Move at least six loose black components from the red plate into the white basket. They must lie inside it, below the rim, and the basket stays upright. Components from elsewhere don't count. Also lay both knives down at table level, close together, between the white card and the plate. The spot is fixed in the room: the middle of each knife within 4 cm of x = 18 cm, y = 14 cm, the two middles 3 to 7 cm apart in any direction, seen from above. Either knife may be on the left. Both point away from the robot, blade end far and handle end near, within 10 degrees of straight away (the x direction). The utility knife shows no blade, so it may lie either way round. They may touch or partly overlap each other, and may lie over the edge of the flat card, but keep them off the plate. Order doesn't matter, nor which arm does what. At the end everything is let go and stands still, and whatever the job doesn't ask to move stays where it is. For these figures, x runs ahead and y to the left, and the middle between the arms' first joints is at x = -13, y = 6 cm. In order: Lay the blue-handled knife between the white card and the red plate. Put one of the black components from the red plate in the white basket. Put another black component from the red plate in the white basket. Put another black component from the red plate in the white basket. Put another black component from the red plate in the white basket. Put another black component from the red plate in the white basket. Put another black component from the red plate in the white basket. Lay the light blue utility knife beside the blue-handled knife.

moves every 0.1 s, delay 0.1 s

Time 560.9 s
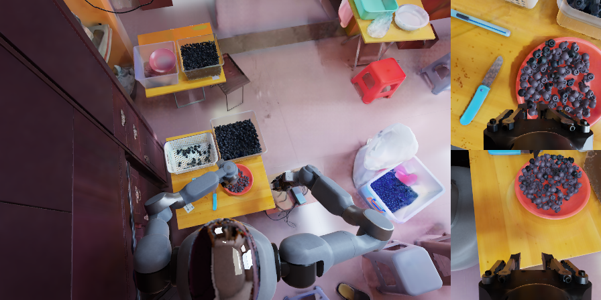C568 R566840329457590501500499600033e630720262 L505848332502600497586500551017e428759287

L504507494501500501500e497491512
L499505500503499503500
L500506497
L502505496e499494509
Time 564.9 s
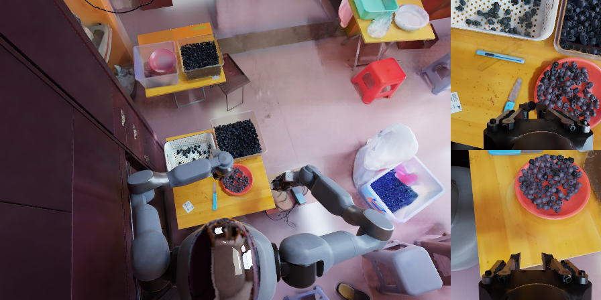C568 R566840329457590501500499600033e630720262 L491826341494600498592506538014e415734308

L484499525
L483503527501501501490
L477503534
L485502523
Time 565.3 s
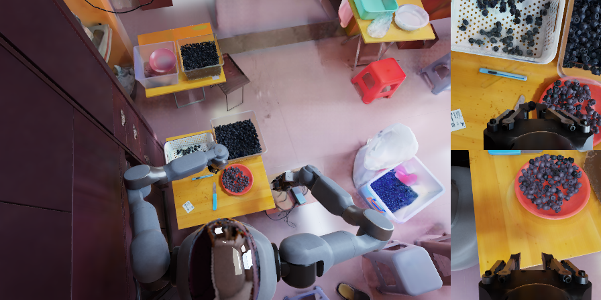C568 R566840329457590501500499600033e630720262 L484827352493600500593507537014e413728311

L485502524
L484503528501501500490
L479502535
L486501523
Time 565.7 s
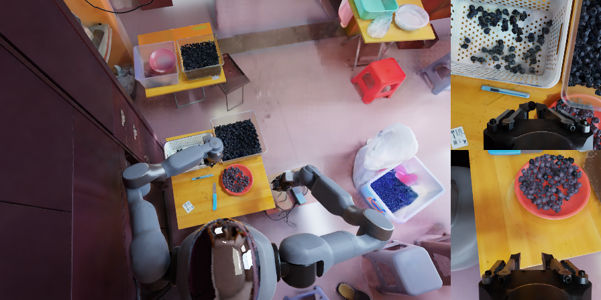C568 R566840329457590501500499600033e630720262 L478828361493600500593507535014e413726312

L486501524501500501490
L485503528
L478503534502500501490
L484503523
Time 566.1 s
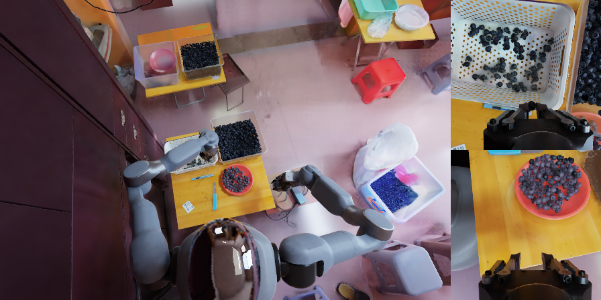C568 R566840329457590501500499600033e630720262 L472829373492600502593507535014e415725313

L487508521
L487515524501501501490
L479519528
L485513518
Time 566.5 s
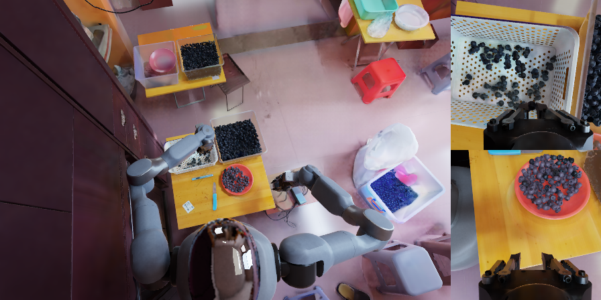C568 R566840329457590501500499600033e630720262 L467834382491600503594507534014e419726315

L489519511501500501490
L493530509
L491535506500501501490
L490524505
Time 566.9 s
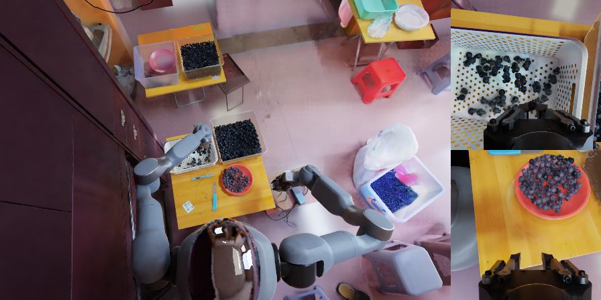C568 R566840329457590501500499600033e630720262 L465843386491599505594507532014e424728315

L493519503
L497519501501500500490
L498520498
L497516499
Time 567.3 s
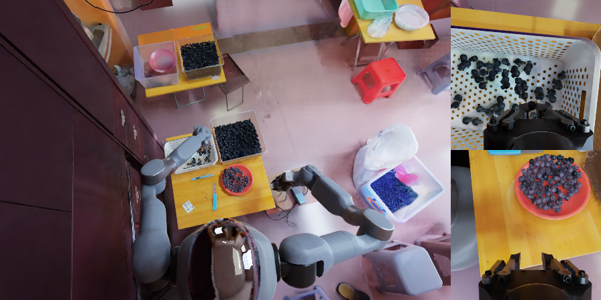C568 R566840329457590501500499600033e630720262 L463851387491599506594506532014e429731315

L498512500
L498510500
L498510499500500501490
L499509499
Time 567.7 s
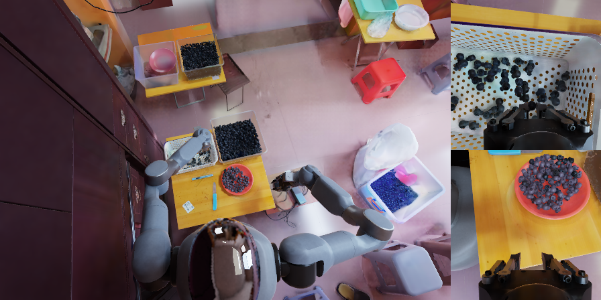C568 R566840329457590501500499600033e630720262 L463855387491599506594507532014e432733314

L499509499
L498508500
L499505499e504497502
L499503499500501501514
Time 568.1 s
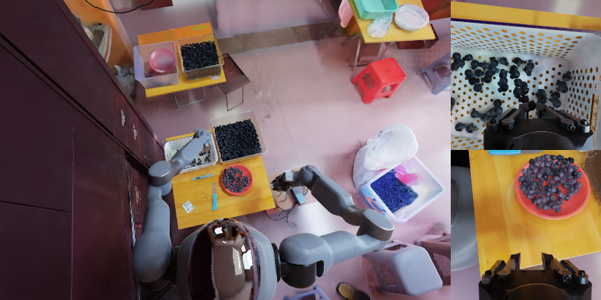C568 R566840329457590501500499600033e630720262 L463857386491599506594507533014e433733314

L498499502501501501506
L501499502
hold
hold
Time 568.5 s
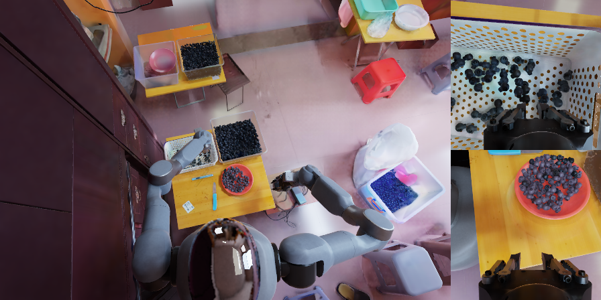C568 R566840329457590501500499600033e630720262 L463857387490599507595507532020e433732315

hold
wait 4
L501486499
L502472499500499501500
L507456495501498501500
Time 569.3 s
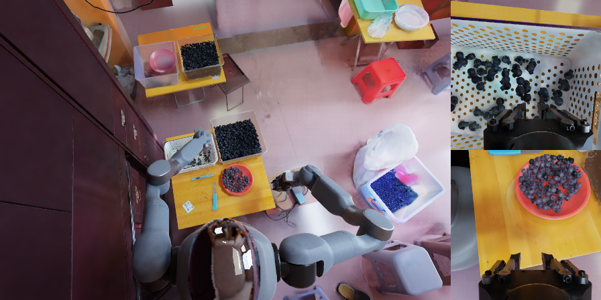C568 R566840329457590501500499600033e630720262 L462852386489599506594509533020e429730315

L514448488502498501500
L520451474502499501500
L525457465502500501500
L526472461501501501500e482499493
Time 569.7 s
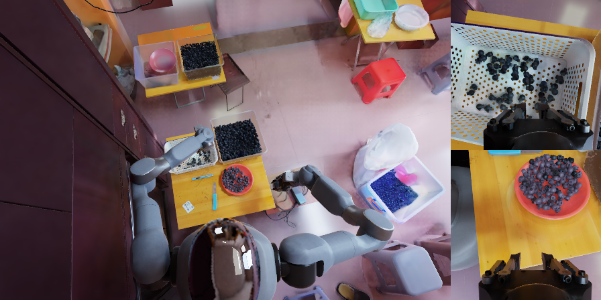C568 R566840329457590501500499600033e630720262 L466834378485598509592511538020e418724315

L523482464501500501500e489502494
L520488464
L512493476
L514497478501500500500
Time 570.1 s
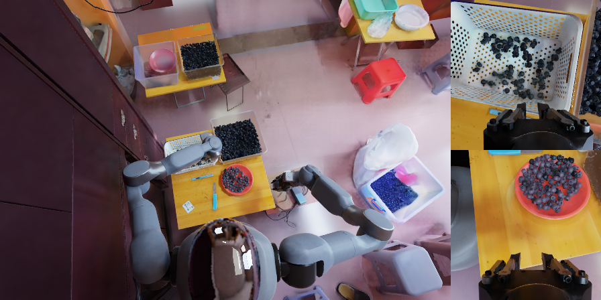C568 R566840329457590501500499600033e630720262 L473827367484598510592511538020e414724313

L517500473502498501500
L524501465502499501500e506498504
L517501477e506492507
L518507487503501500504
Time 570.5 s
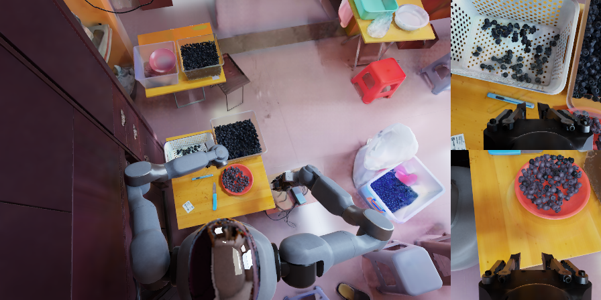C568 R566840329457590501500499600033e630720262 L480827356483598512591511541020e416725313

L522515491505499500500
L530522483505499499500
L517514488
L513517496503500500500e515502505
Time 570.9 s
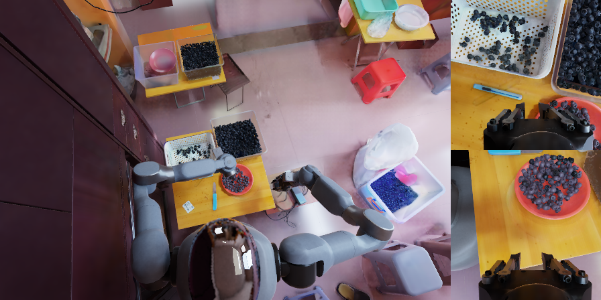C568 R566840329457590501500499600033e630720262 L489833353483597519590507543023e422728315

L517524504505499500500e522505505
L519527503505500500500
L510520503503499500500
L506518502502499500500
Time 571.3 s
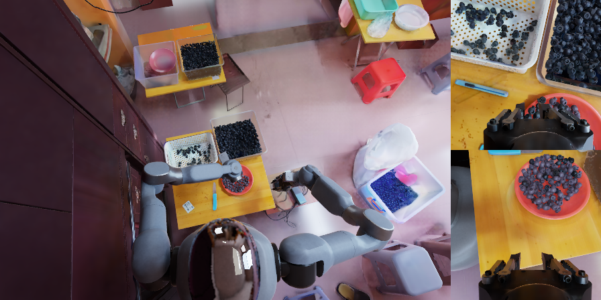C568 R566840329457590501500499600033e630720262 L496841355484595525590503543023e429731315

L505517504502499500500
L504517502502500500500
L503514502
L502512501
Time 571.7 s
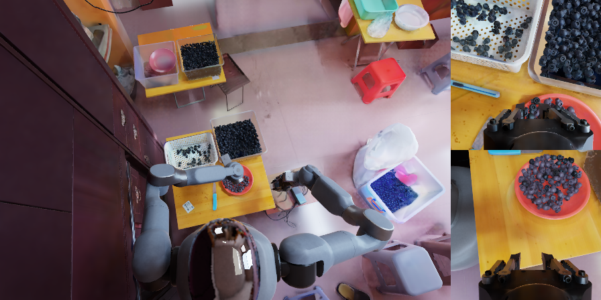C568 R566840329457590501500499600033e630720262 L498847357485595528590501544023e432734314

L502510501501499500500
L501509501
L501509500
L502508501501500500500
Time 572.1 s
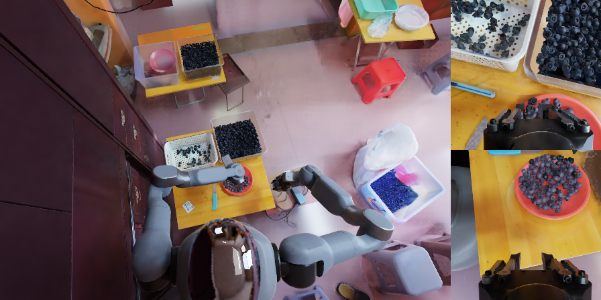C568 R566840329457590501500499600033e630720262 L500850358485594529590500544023e435736313

L501507500e502510494
L500505498e501508494
L499503497
L498501499
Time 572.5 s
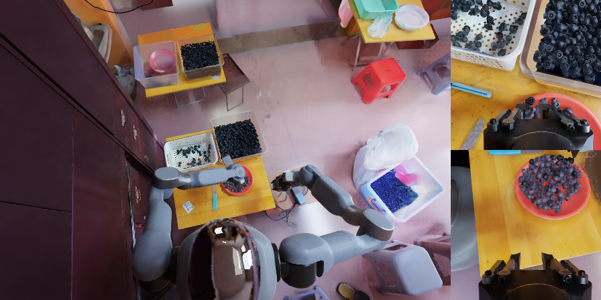C568 R566840329457590501500499600033e630720262 L500851358485594531590500544023e435738312

L499501499
L499501499
L499501498
L499501498
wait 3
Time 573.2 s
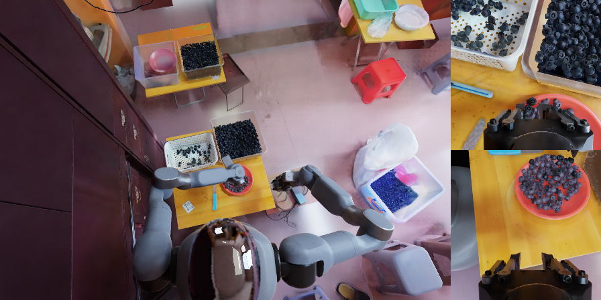C568 R566840329457590501500499600033e630720262 L500851358485594530590500544023e436738311

hold
L500507502
L499514504
L497515505
L496512505
L497508504
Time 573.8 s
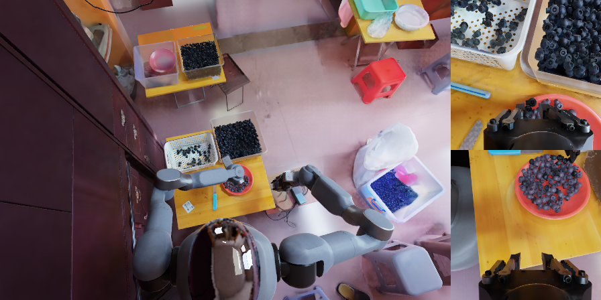C568 R566840329457590501500499600033e630720262 L500856359485594530590500544023e437740310

L499506502e501509493
L499504501500500500477e500508494
L499502499500500500477
L498500501500500500483
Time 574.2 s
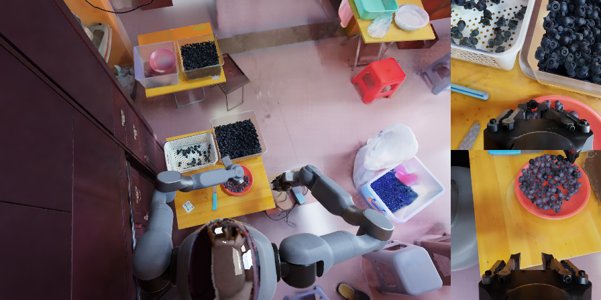C568 R566840329457590501500499600033e630720262 L500858360485594530590500544018e437742309

L498500501500500501483
L499500501500500501483
L499497501
L499494500
L500487499
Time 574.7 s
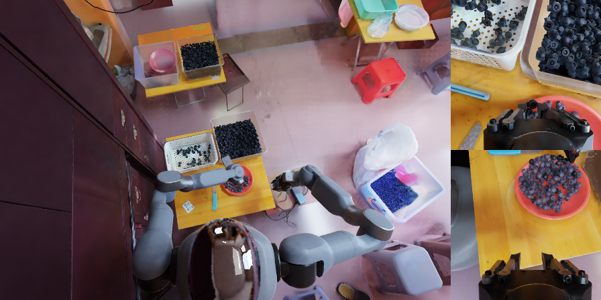C568 R566840329457590501500499600033e630720262 L499856359484594530590501544018e437741309

L502482498
L503487499
L503494500e496502498
Le498504497
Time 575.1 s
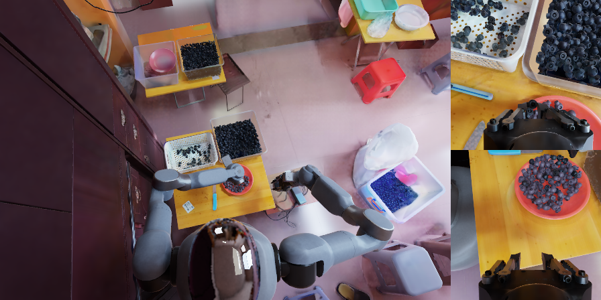C568 R566840329457590501500499600033e630720262 L499852359484594531590501544018e435740310

hold
hold
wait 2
L500488496498502500490
L498476492497505500490
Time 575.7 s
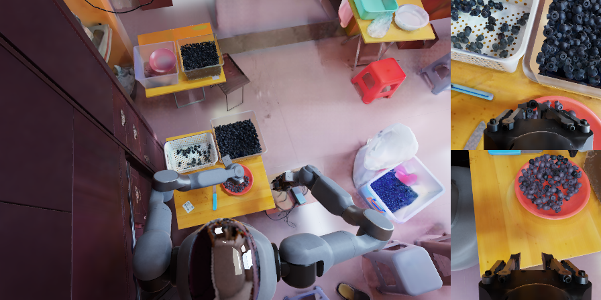C568 R566840329457590501500499600033e630720262 L498850357484595529591502542018e432739310

L495468493495510501490
L492467490492514502490
L488468493492515503490
L485470497493516504490
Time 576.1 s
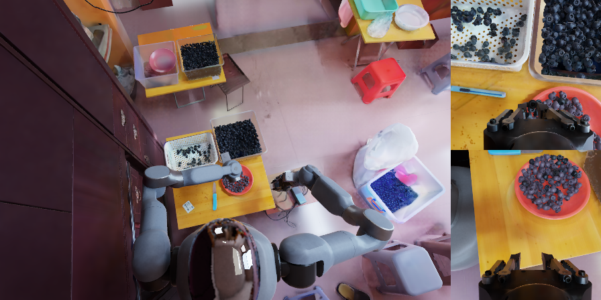C568 R566840329457590501500499600033e630720262 L495839354486597522596508527018e426732313

L481473504493517503490
L476476510494517503490
L472483519496514502490
L474489523498512501490e484474505
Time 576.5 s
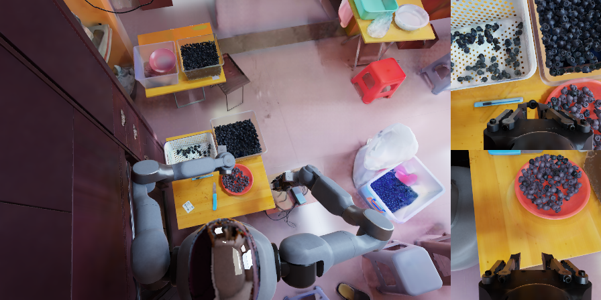C568 R566840329457590501500499600033e630720262 L486830357486598516599514502018e418723316

L474493524499510501490e487477505
L474497527499508500490
L475502529499507499490
L472504531500506499490
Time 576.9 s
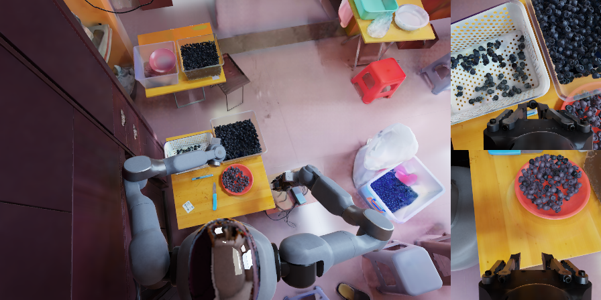C568 R566840329457590501500499600033e630720262 L477829366489598516598513488018e413716317

L474510530500506498490
L476517528500507498490
L476520525500507499490e505490506
L482527518499506499490e511493508
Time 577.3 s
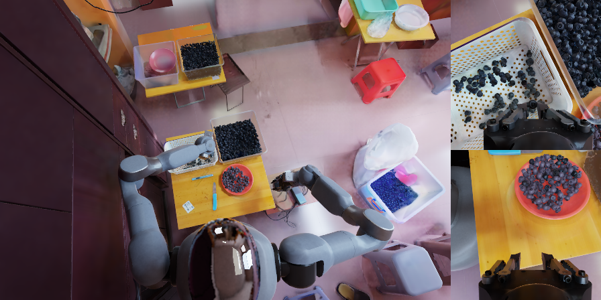C568 R566840329457590501500499600033e630720262 L470835377495599516597508477018e412715317

L486530517500507499490
L489530513500506499490
L490522506499503500490
L495518504499503499490e514497507
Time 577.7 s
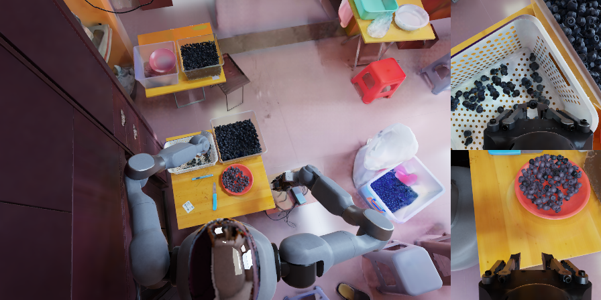C568 R566840329457590501500499600033e630720262 L467847381499599515595506468018e418715319

L498517503500503499490e516496508
L494516504501503501490
L497512505
L498511502500501500490
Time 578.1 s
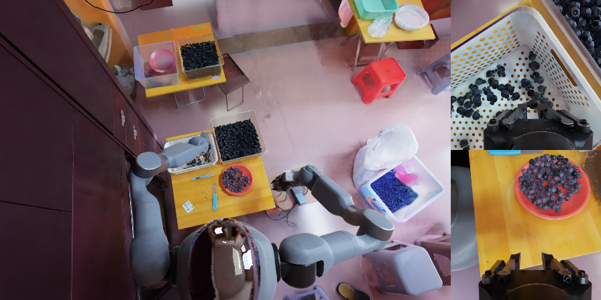C568 R566840329457590501500499600033e630720262 L466852382500599516593506465018e422716320

L498510501499502500490e510499504
L497508501e511497505
L498506504501501500490
L498506505
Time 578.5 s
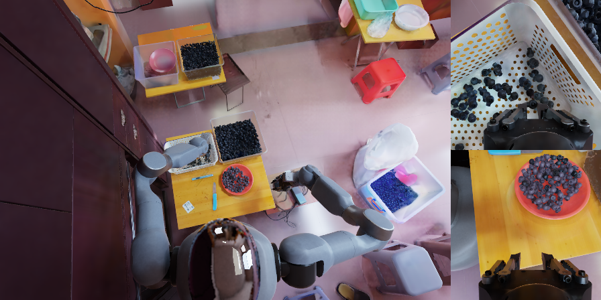C568 R566840329457590501500499600033e630720262 L466856383501599515593505463018e425717321

L498507502500501500490
L499505500500501500514
L498501501500501500507e504497502
L499500500500500500506e503496502
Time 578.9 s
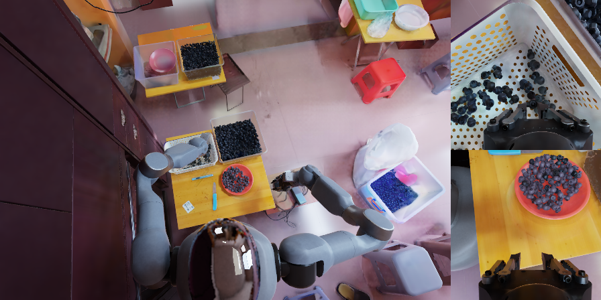C568 R566840329457590501500499600033e630720262 L466857382502599515592504462025e426717321

L499499502
L500499502
hold
hold
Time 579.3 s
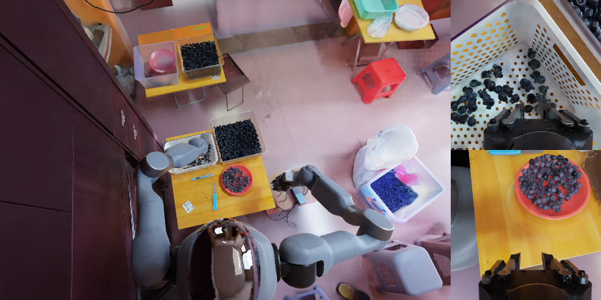C568 R566840329457590501500499600033e630720262 L466857383501599515592504462025e426716321

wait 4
L499486500500501499500
L499473499500502498500
L501456497499503496500
L506448491499504494500
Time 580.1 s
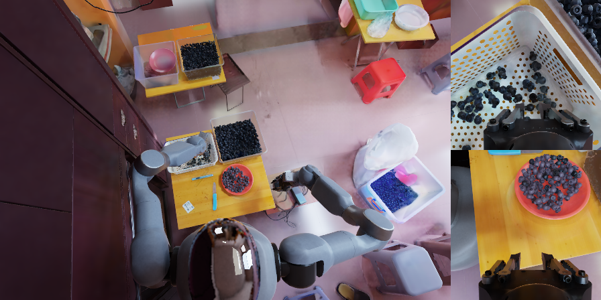C568 R566840329457590501500499600033e630720262 L465845382505599514591501459025e419706321

L515448482499504493500
L521454471498505493500e477457497
L528472464498505493495e489468499
L524486466499504495495
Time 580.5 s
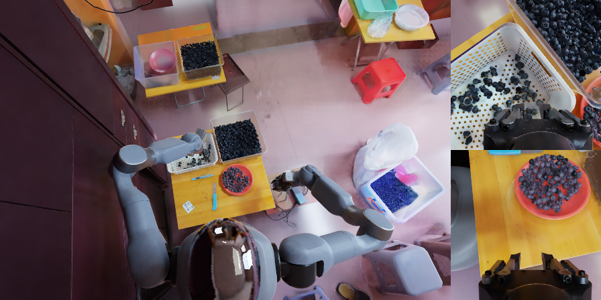C568 R566840329457590501500499600033e630720262 L472829375514598514589493456024e411695321

L522495463498504496500
L514497476499502498500
L516501480499502497500e505493503
L522504477499503496500e508496504
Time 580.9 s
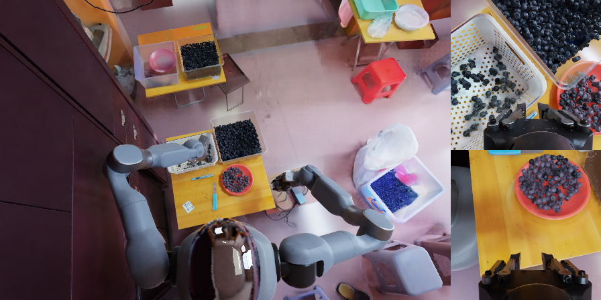C568 R566840329457590501500499600033e630720262 L480829364520597512587488452021e410691320

L526506471498504496500
L517504479499503497500
L518510482499503496500
L523514483499503495500
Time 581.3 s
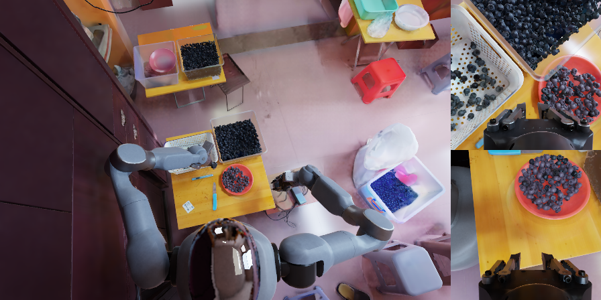C568 R566840329457590501500499600033e630720262 L486830357524596510585484449021e412693321

L528519477498504494500
L518512486498503496500
L516515491498503496495
L521520495499504494495
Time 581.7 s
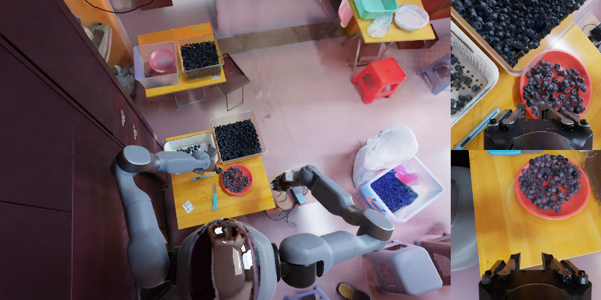C568 R566840329457590501500499600033e630720262 L496837351533594506580476445018e415699322

L524525490498504494500
L515518494499502497500
L511515498500502497500
L511514499500502497500
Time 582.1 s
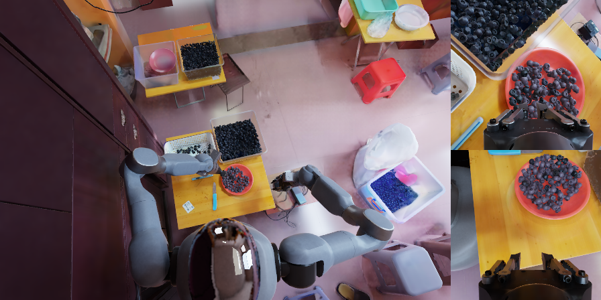C568 R566840329457590501500499600033e630720262 L503844349538592503576471442016e420706322

L509515498
L508512499499501499500
L506510499499501498500
L504509500e500513496
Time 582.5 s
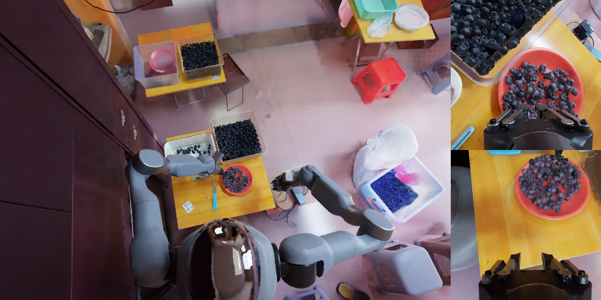C568 R566840329457590501500499600033e630720262 L506848348540592502574469441016e422710322

L504508499e499513496
L505507498499501499500
L504507499
L504506500500501499500
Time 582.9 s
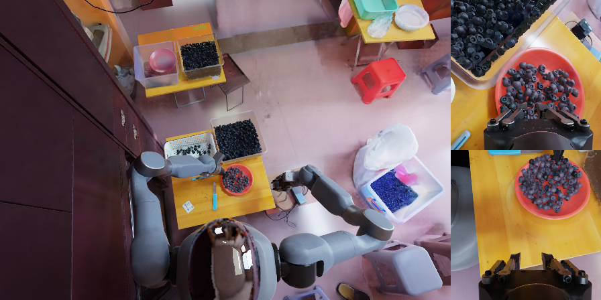C568 R566840329457590501500499600033e630720262 L508851348541591501574468440016e423713321

L502504498
L500502499
L500502498
L500502498
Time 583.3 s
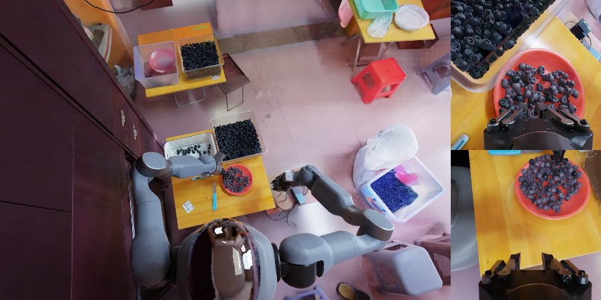C568 R566840329457590501500499600033e630720262 L508852348541591501573468440016e424715321

L500501498
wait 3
L502506498
L505511498
L506513499
L505511501
L502508502e500512495
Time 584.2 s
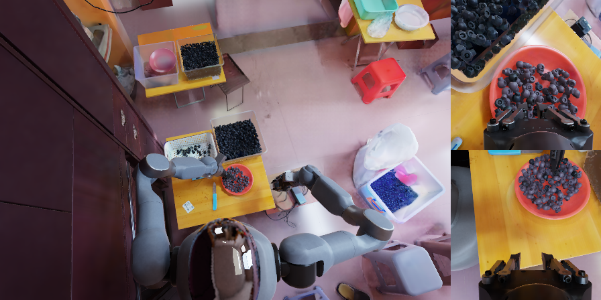C568 R566840329457590501500499600033e630720262 L510857347541591501573468440016e426718320

L502506501e498511495
L501503501500499499484
L501500502500499500484
L500499502500499500487
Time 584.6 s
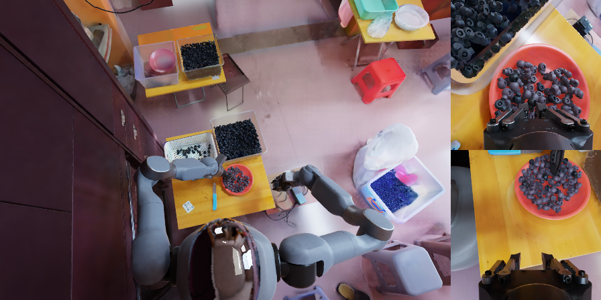C568 R566840329457590501500499600033e630720262 L511858347542591501573467440014e426720319

L501499502500500500487
L501499501500500500487
L499496501
L499493501
